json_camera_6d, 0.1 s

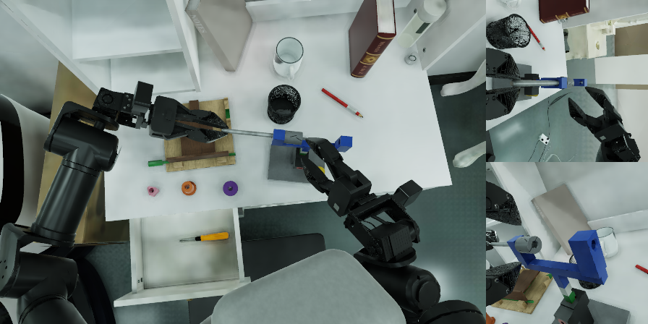R 141 -26 771, -49 -64 59, -6 70 72, 52. L -46 -73 805, 94 17 31, -11 97 -20, 9. Camera 1003, 0 -20 -98
{"right": {"position": [0.141, -0.026, 0.771], "rotation": [0.868, -0.321, 0.379, -0.056, 0.696, 0.716], "gripper": 0.052}, "left": {"position": [-0.046, -0.073, 0.805], "rotation": [0.335, -0.155, -0.929, -0.108, 0.973, -0.202], "gripper": 0.009}}

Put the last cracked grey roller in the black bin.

{"right": {"position": [0.132, -0.038, 0.783], "rotation": [0.868, -0.320, 0.380, -0.059, 0.694, 0.718], "gripper": 0.052}, "left": {"position": [-0.046, -0.072, 0.805], "rotation": [0.336, -0.155, -0.929, -0.108, 0.974, -0.201], "gripper": 0.000}}
